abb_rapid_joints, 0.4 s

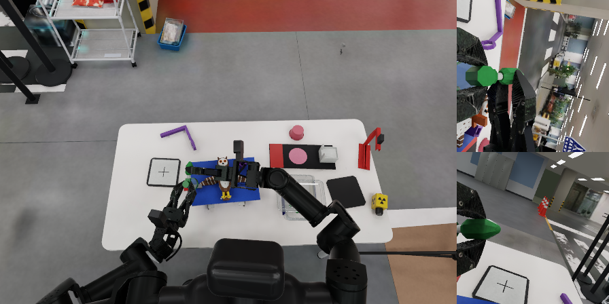R joints -43 -21 51 -86 -107 37 -6, 474 172 208, 24 94 -26, 33 -33 -88, 27. L joints 11 64 -40 -125 48 -26 30, 427 177 185, 95 -31 -11, -27 -93 26, 26. Camera 1 41 1280, 45 -2 -89, -3 -100 1
T_ROB_R: MoveAbsJ [-43.3,-21.4,50.8,-86.4,-106.8,36.7,-5.9], vmax, fine, tool0;
T_ROB_R: g_MoveTo 26.6;
T_ROB_L: MoveAbsJ [10.7,64.4,-40.1,-124.9,48.3,-26.3,30.2], vmax, fine, tool0;
T_ROB_L: g_MoveTo 25.9;

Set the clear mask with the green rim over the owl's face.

T_ROB_R: MoveAbsJ [-41.7,-22.0,51.0,-88.6,-106.3,35.5,-6.5], vmax, fine, tool0;
T_ROB_R: g_MoveTo 0.0;
T_ROB_L: g_MoveTo 0.0;
